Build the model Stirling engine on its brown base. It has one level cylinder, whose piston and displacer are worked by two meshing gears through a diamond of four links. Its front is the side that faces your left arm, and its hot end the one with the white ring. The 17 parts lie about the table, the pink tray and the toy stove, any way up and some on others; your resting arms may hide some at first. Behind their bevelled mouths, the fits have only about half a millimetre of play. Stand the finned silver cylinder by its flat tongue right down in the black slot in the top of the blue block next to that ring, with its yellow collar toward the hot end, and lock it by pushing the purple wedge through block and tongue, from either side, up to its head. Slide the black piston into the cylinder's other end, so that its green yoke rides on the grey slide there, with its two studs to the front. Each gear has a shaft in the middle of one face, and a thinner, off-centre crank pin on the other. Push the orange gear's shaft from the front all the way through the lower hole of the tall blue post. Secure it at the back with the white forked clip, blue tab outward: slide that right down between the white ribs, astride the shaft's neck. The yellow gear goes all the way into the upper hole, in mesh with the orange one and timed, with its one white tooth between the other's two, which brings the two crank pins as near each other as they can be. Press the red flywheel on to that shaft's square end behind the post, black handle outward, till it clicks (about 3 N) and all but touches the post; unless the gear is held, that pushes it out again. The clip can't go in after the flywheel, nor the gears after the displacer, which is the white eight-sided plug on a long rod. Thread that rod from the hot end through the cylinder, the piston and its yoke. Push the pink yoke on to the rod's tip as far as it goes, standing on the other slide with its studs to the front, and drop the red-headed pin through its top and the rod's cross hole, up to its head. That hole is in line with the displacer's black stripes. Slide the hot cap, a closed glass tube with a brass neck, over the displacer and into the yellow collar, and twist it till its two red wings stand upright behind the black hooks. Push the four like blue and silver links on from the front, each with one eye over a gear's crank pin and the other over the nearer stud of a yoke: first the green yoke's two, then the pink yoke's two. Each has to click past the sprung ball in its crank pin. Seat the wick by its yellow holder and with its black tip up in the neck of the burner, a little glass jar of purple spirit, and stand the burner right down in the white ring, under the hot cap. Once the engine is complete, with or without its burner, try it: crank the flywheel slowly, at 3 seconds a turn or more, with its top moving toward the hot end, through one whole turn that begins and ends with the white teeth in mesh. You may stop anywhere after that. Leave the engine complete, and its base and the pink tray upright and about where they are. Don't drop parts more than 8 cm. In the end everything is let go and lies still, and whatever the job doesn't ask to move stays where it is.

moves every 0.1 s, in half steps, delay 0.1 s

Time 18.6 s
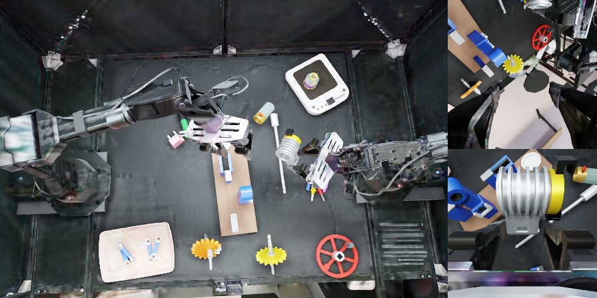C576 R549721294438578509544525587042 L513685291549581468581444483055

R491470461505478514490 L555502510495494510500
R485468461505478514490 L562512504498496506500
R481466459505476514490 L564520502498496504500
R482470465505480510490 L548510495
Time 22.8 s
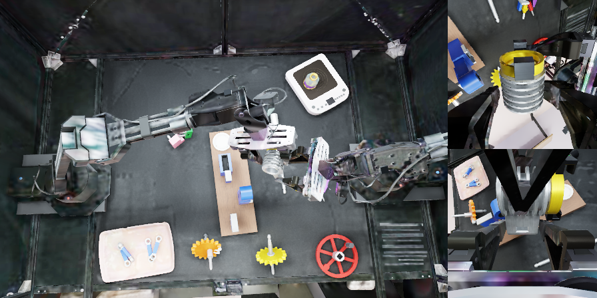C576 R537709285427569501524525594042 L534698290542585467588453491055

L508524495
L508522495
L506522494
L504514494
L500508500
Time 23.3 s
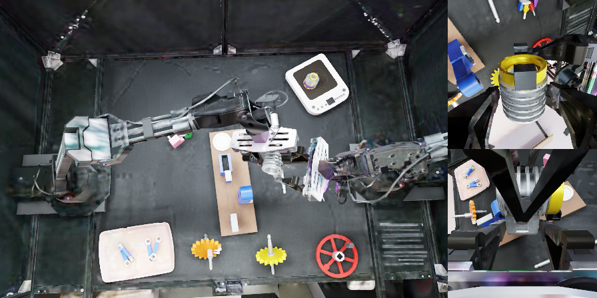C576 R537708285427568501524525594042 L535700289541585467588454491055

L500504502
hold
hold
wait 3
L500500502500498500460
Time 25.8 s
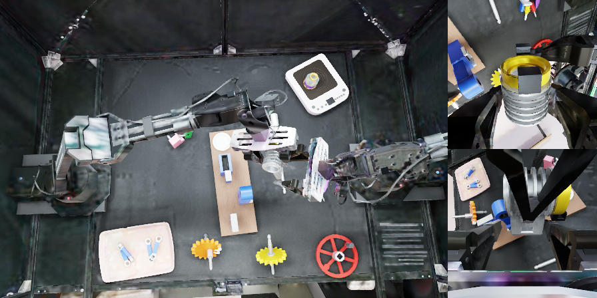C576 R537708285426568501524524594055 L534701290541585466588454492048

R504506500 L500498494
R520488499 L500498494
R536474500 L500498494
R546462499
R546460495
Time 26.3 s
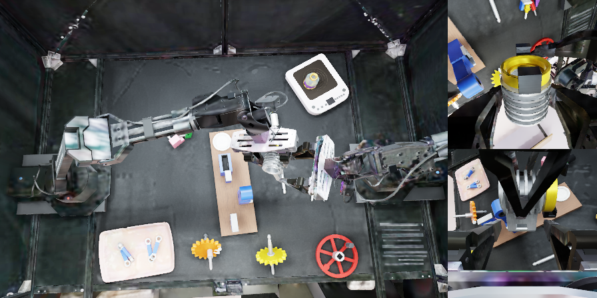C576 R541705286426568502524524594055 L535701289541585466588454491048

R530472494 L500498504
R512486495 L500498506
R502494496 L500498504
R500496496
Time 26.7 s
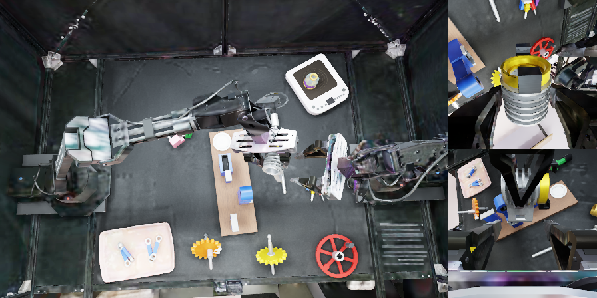C576 R545701286427568502524524594055 L535701289541585466588454491048

R498496496
R498498496
R498498498
R500500496
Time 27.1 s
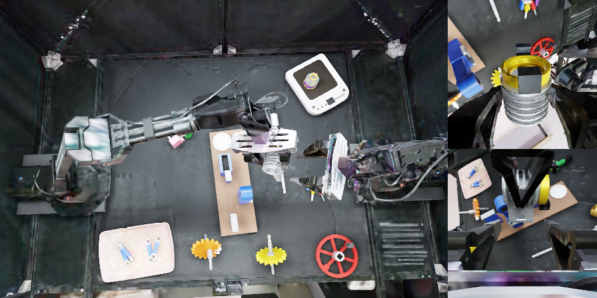C576 R545700286427568501524524594055 L535701289541585466588454491048

R500504498
hold
hold
hold
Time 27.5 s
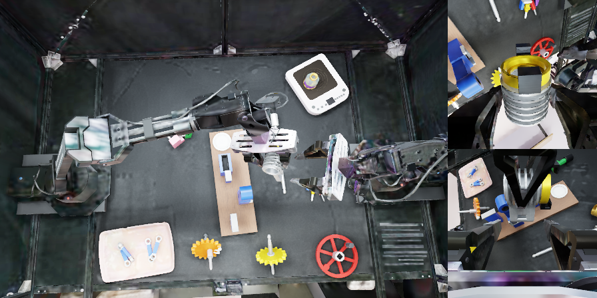C576 R545701285427568501524524594055 L535701289541585466588454491048

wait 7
L475500512505494510490
L452502523509488521490
L440516526512484527490
L436528524512482529490
L436546522514480531490
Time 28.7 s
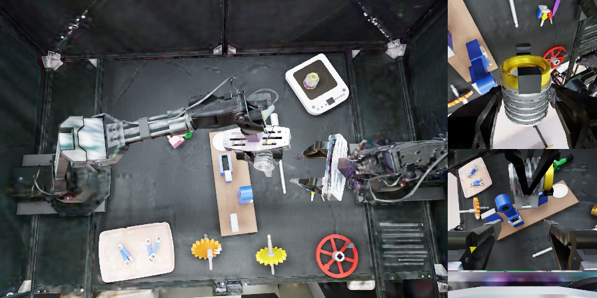C576 R545701285427568501524524594055 L528703292532591473594465496048

L437552518516480531490
L437556516518482529490
L435558510518484529490
L454540505513490521490
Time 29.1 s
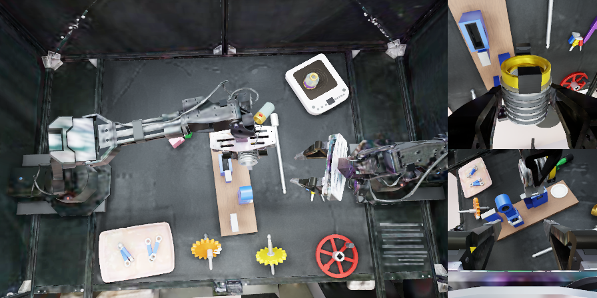C576 R545701285427568501524524594055 L517713296518597485598483506048

L460536505511492517490
L462540505511494515490
L462540503511494515490
L466534502511494513490
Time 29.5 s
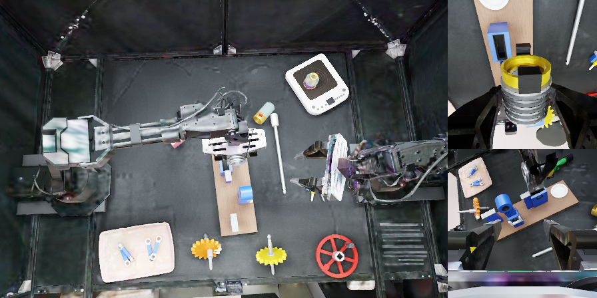C576 R545701285427568501524524594055 L511720298508599492599493511048

L474524500509496509490
L480520501506498506490
L484522499504500504490
L486520501504500504490
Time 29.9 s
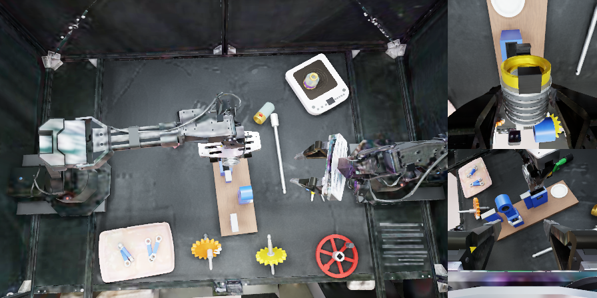C576 R545701285427568501524524594055 L507724299504600495599497513048

L486518501504498504490
L486518499504498504490
L486518499
L488516499504500504490
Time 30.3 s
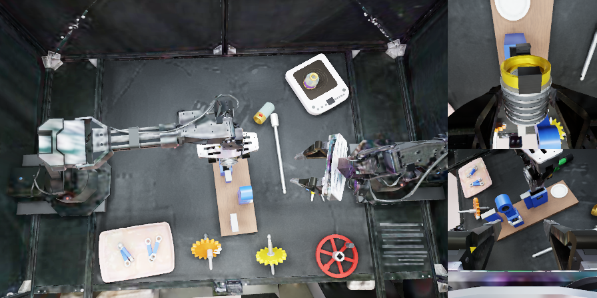C576 R545701285427568501524524594055 L506727299503600497599498514048

L490512497
L492508495
L492506495
L492506495
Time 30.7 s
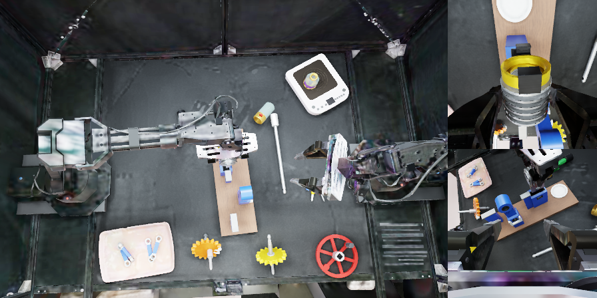C576 R545701285427568501524524594055 L505728299502600497599498515048

L492506495
L494506498
L496502498
hold
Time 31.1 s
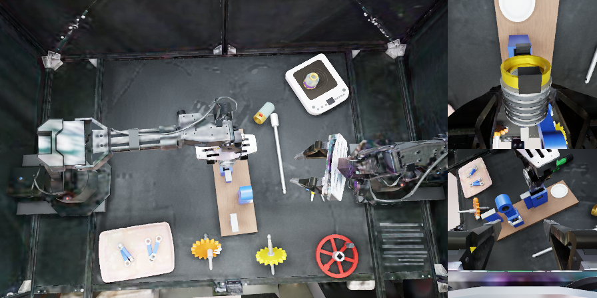C576 R545701285427568501524524594055 L505729299501600498599499514048

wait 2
L498504500
L498510500
L500514500
L500516500
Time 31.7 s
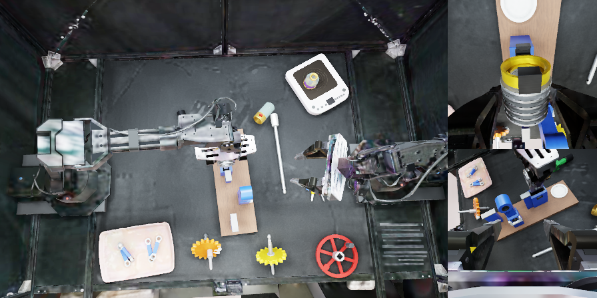C576 R545701285427568501524524594055 L504730299501600498599499514048

L500510500
L500506500
hold
hold
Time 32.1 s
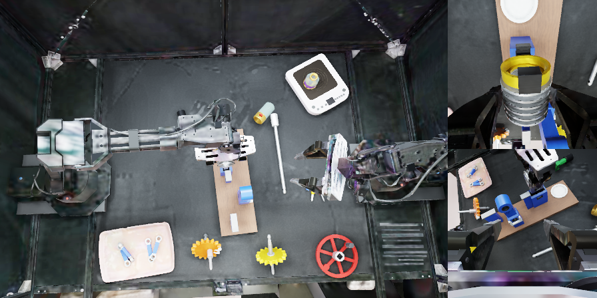C576 R545701285427568501524524594055 L504731299501600498599499514048

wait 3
L502504500
L500510500502500500490
L500510500
L500512500
L502510500
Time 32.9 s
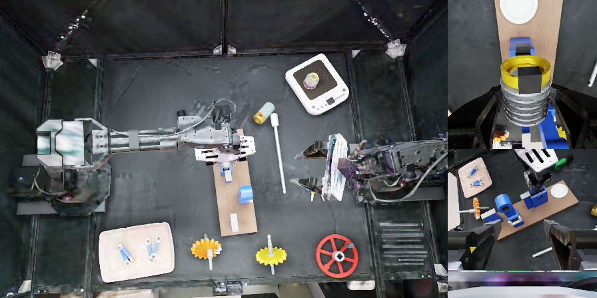C576 R545701285427568501524524594055 L504732299501600499599499514048

L500512502
L500516500
L500522502
L500526500
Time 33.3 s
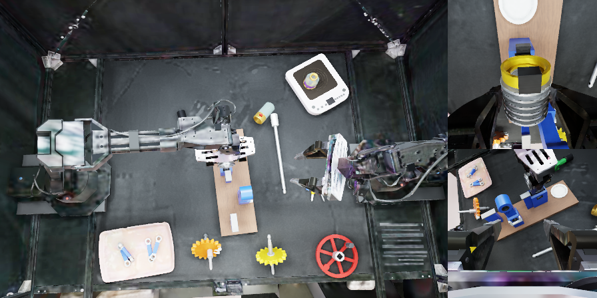C576 R545701285427568501524524594055 L504733299502600499599498514048

L500528500
L500526500
L500526502
L500530502
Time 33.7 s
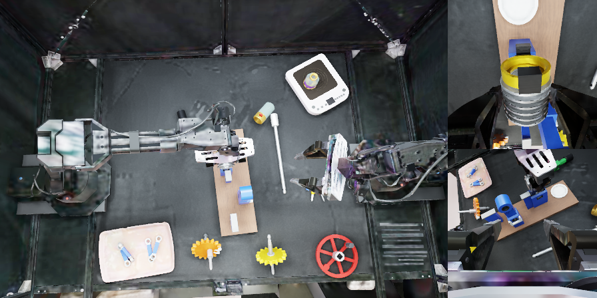C576 R545701285427568501524524594055 L504735298503600499599498514048

L500528502
L500522502
L502516502
L500514502
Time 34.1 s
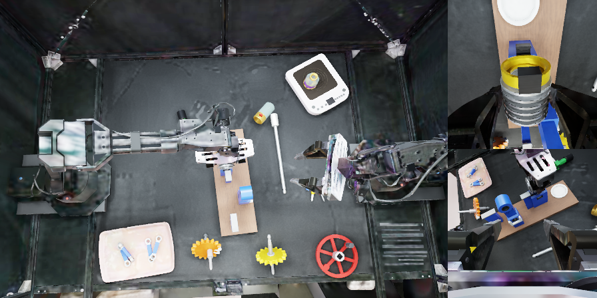C576 R545701285427568501524524594055 L504737298503600499599498515048

L500514502
L500514502
L500510502
L500506502
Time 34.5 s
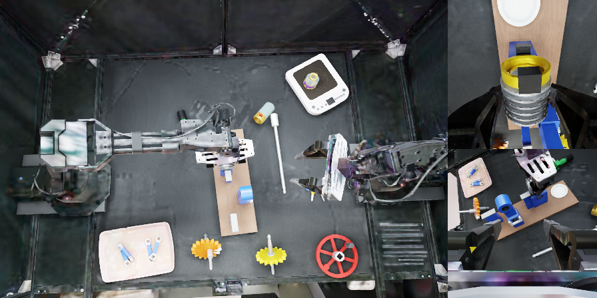C576 R545701285427568501524524594055 L504738299502600499599498515048

L500506502
L500506502
L500506502
L500506500
L500502500
L500498502
L500498502500500500514
L500500500500500500508
L500500500500500500507
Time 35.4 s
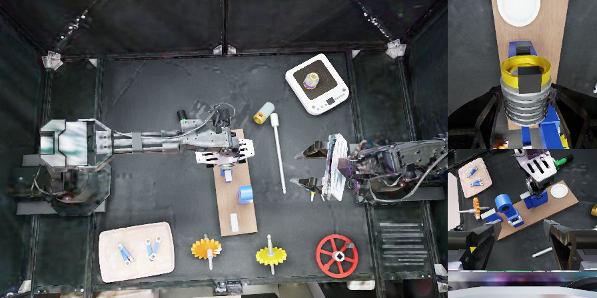C576 R545701285427568501524524594055 L504738299502600499599498514050

hold
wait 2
L500472500
L500446500
L500424500
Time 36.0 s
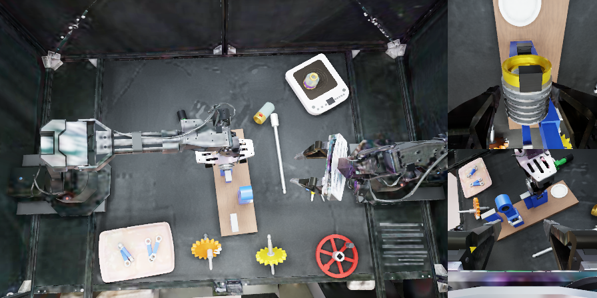C576 R545701285427568501524524594055 L504737298501600499599499514054

L502410500
L502432500
L502460500
L502478502
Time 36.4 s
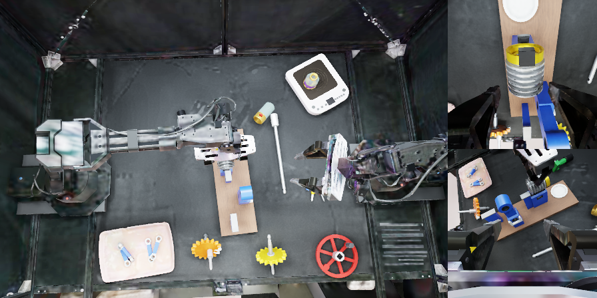C576 R545701285427568501524524594055 L504728298500600499599500514054

L502480500
L504480502
L504480502
L504486500
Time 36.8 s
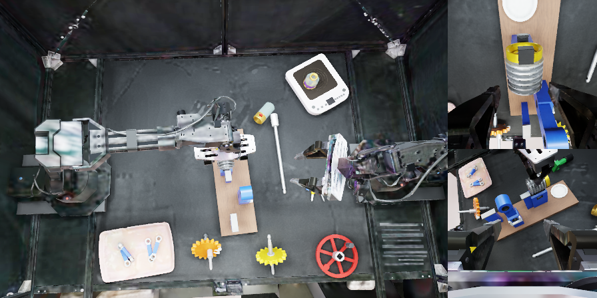C576 R545701285427568501524524594055 L504727298501600499599499514054

L500492500
hold
hold
hold
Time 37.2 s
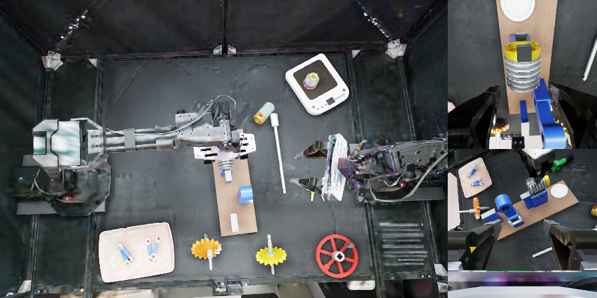C576 R545701285427568501524524594055 L504725299502600499599498514054

hold
R504520494491510491477 L518476499498514496500
R511538489481520483477 L536452498495526492500
R509534491487516485487 L528466500496522494500
R511538491487520483500 L532492500494524494500
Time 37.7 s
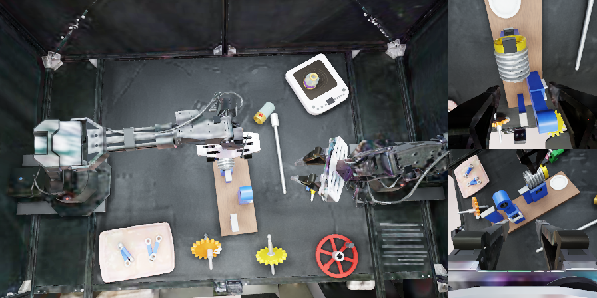C576 R546704284430572502532529590033 L507719298506600498600494506054

R515546487483524481500 L542506501495532492500
R519554485481530477500 L550514501495540490500
R523556487482532475500 L554518506495542486500
R527558490484534475500 L554526508495540486500
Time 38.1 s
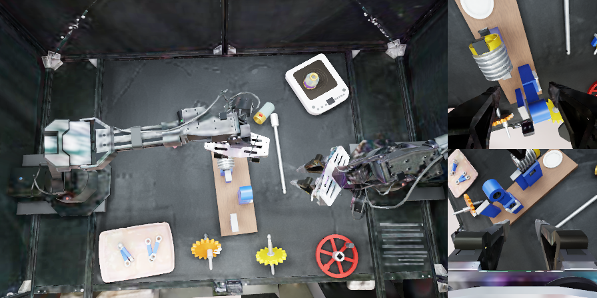C576 R548711282439579503549534580033 L514717297512599493598487484054

R529556490486536475500 L554526508497540484500
R531556492488536475500 L554530506497540482500
R533554492489536477500 L554532506499540482500
R534552494491538477500 L554532508501538480500
